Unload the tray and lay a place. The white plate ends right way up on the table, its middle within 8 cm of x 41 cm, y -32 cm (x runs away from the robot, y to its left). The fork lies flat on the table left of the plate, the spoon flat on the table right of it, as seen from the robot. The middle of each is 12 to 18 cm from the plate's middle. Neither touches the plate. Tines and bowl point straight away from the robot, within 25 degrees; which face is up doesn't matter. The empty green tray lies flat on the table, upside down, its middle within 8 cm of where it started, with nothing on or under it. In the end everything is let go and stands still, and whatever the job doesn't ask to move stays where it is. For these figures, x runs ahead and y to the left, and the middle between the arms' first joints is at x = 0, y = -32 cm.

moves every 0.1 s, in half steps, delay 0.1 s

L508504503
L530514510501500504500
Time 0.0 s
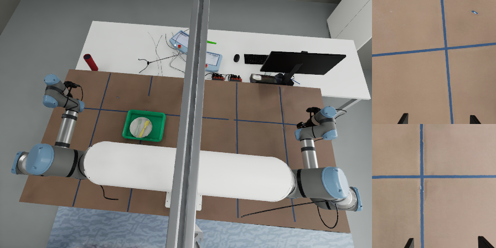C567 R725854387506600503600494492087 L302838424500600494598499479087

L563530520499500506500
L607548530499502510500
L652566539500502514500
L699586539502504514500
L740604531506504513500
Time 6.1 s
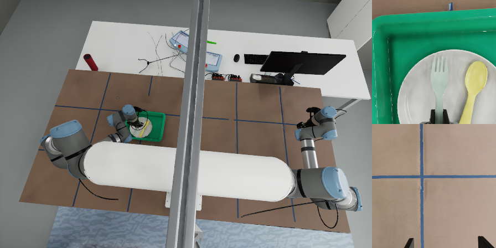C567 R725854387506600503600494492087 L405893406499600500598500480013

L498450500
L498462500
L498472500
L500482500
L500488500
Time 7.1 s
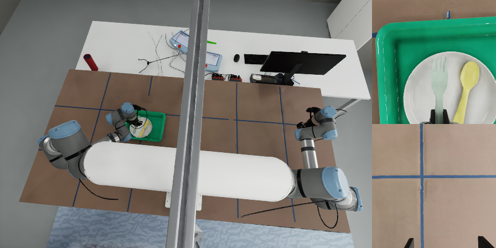C567 R725854387506600503600494492087 L405886406500600500598500480014

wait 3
L530506500
L612514493500494500490
L725522477500490502490
L711522477500490502490
L794518448500486502490
L728512452500490500490
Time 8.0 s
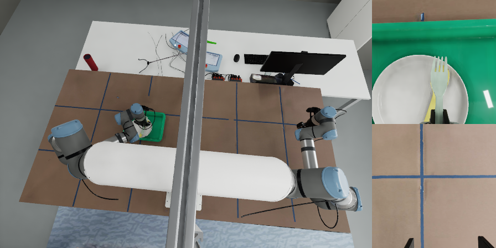C567 R725854387506600503600494492087 L424887405500600500598500482014

L782502421500486500490
L715498434500490500490
L741488412500488500490
L709484416500490500490
L657486433500492500490
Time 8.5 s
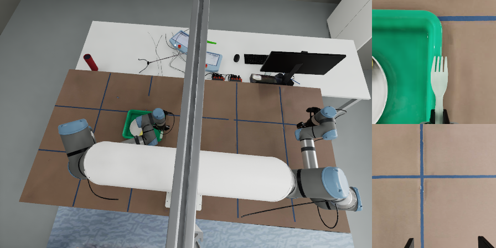C567 R725854387506600503600494492087 L461888396500600500599500488014

L603490454
L557496472
L528500486
L513502492
L506502497
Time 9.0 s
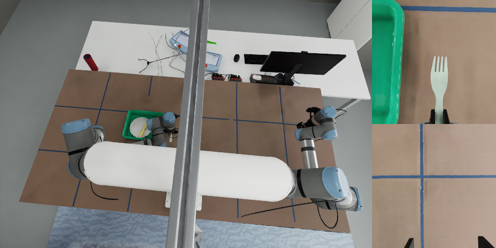C567 R725854387506600503600494492087 L476886389500600500600500491014

hold
hold
L496500502
L496500502
L496500502
L496500502
L496500502
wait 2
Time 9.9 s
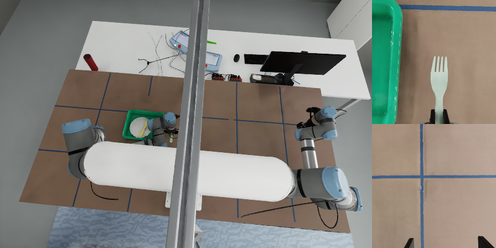C567 R725854387506600503600494492087 L477887389499600500600501491014

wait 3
L502510498
L502520498
L502532498
L500540498
L500544498
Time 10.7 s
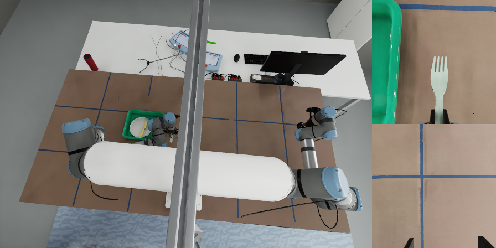C567 R725854387506600503600494492087 L477888389500600500600500491014

L500546498
L500548498
L500548498
L500538498
L500534498
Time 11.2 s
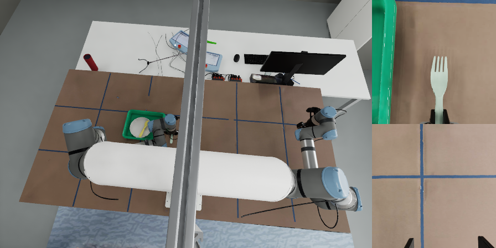C567 R725854387506600503600494492087 L477894389500600500600500491014

L500532498
L500528498
L502524498
L502518498500500500517
L502512498500500500517
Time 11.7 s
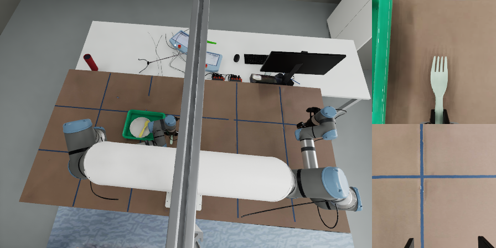C567 R725854387506600503600494492087 L477899389500600500600500491014

L502508498500500500517
L502506498500500500517
L502492498500500500516
L502480498
L502468498
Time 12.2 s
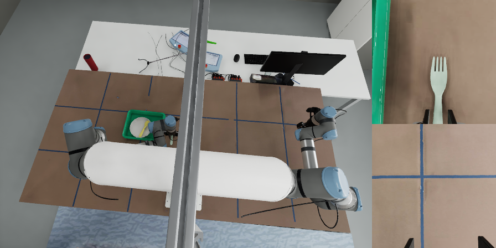C567 R725854387506600503600494492087 L477900389500600500600500491030

L502456500
L500452500
L500450502
L498460502
L498472502
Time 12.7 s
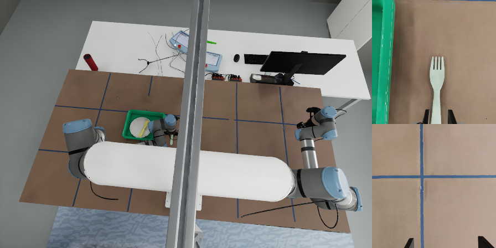C567 R725854387506600503600494492087 L477894388500600500600500491030

L498482502
L498490500
L498494500
L498496500
hold
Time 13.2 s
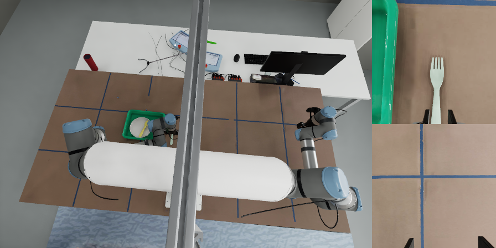C567 R725854387506600503600494492087 L477892389500600500600500491030

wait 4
L485500508500504500500
L439498526500510500500
L375492550500520500500
L307480569500530500500
L250468579500538500500
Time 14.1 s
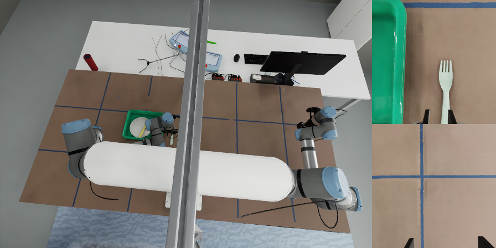C567 R725854387506600503600494492087 L470891391499600500599501488030

L292470563500532500500
L275460555500534500500
L278452543500536500500
L285448534500534498500
L322452523500528498500
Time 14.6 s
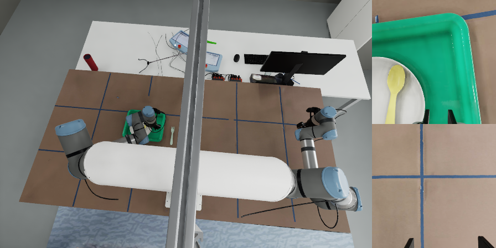C567 R725854387506600503600494492087 L436886401499600500595501470030

L377466512500520498500
L426478506500512498500
L462488503500506500500
L482494502
L492496501
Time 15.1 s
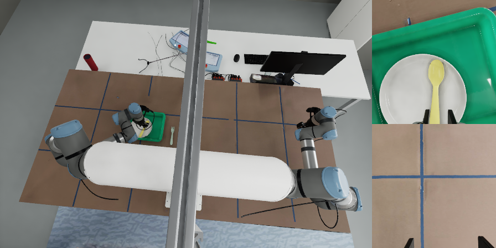C567 R725854387506600503600494492087 L418881403500600500592500461030

hold
hold
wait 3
L502512500
L502522500
L502532500
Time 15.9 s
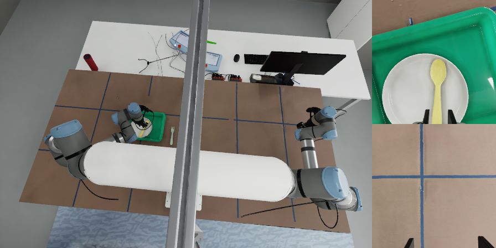C567 R725854387506600503600494492087 L417881403500600500592500460030

L502540500
L500544500
L500544500
L500546500
L500546500
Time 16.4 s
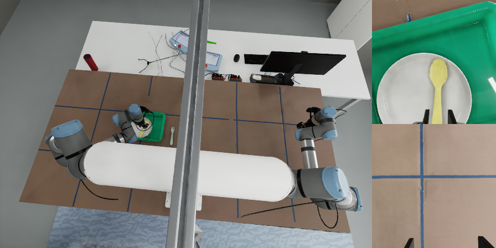C567 R725854387506600503600494492087 L417886404500600500592500460030

L500546498
L500546498
L502546498
L502546500
L502544500
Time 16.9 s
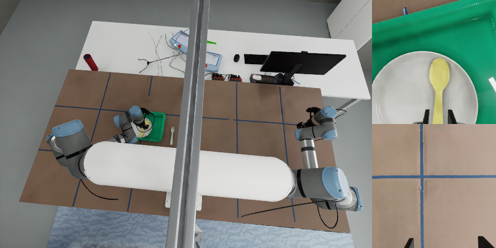C567 R725854387506600503600494492087 L417893403500600500592500460030

L500542500
L500534500
L500528500
L500520500
L502516500
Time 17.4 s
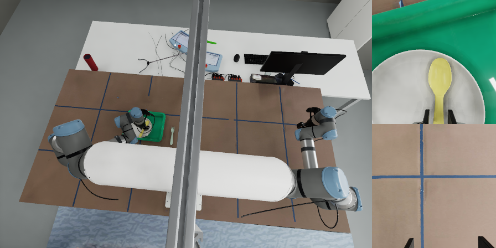C567 R725854387506600503600494492087 L417898404500600500592500460030

L502510500
L502508500
L502504498500500500470
L500502498500500500470
L500490498500500500470
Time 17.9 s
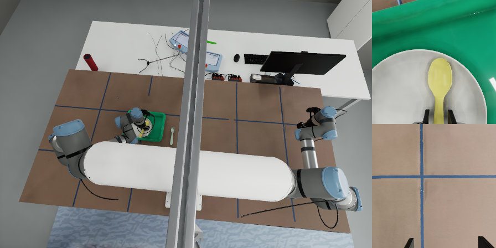C567 R725854387506600503600494492087 L417899404500600500592500460030

L500478500
L500466500500500500478
L500456500500500500485
L498452500500500500485
L498450500500500500485
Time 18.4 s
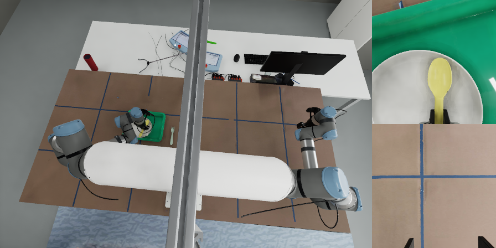C567 R725854387506600503600494492087 L417896403500600500592500460015

L498450500
L498450500
L500450500
L500448500
L500448500
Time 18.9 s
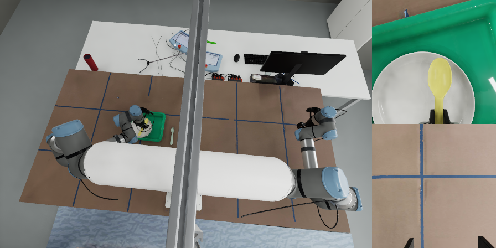C567 R725854387506600503600494492087 L417889403500600500592500460015

L498448500
L498448500
L498450500
L498450500
L498450500
